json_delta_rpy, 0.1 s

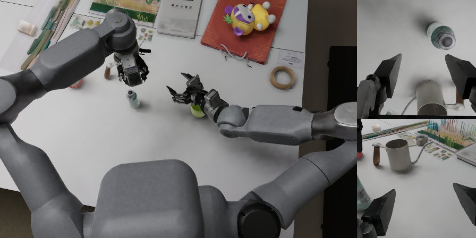R 514 -58 132, 71 58 -39, 65 -76 4, 74. L 502 82 166, -5 -3 -100, -22 97 -2, 55. Camera 22 -45 1159, 31 -1 -95, -7 -100 -1

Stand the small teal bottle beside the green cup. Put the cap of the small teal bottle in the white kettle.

{"right": {"position": {"x": -18.2, "y": 20.1, "z": -7.1}, "rotation": {"roll": 1.7, "pitch": -1.2, "yaw": 1.1}, "grip": 0.83}, "left": {"position": {"x": 1.9, "y": 3.3, "z": 0.6}, "rotation": {"roll": 0.4, "pitch": -1.2, "yaw": -2.1}, "grip": 0.56}}
